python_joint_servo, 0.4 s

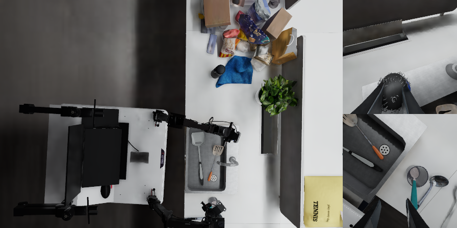R joints 4 107 124 -92 -12 -37, 384 -251 250, 21 21 -96, 66 -75 -2, 39. L joints -9 105 74 4 6 5, 535 196 150, 82 -25 -51, -29 -96 0, 26. Camera 67 349 2000, 2 -1 -100, 100 6 1
right.servo_j([0.065, 1.870, 2.169, -1.600, -0.201, -0.641])
right.gripper.move(0.039)
left.servo_j([-0.164, 1.835, 1.285, 0.064, 0.107, 0.085])
left.gripper.move(0.026)

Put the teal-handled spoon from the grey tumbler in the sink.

right.servo_j([-0.072, 1.830, 1.993, -1.560, -0.075, -0.449])
right.gripper.move(0.040)
left.servo_j([-0.165, 1.831, 1.287, 0.086, 0.108, 0.083])
left.gripper.move(0.000)
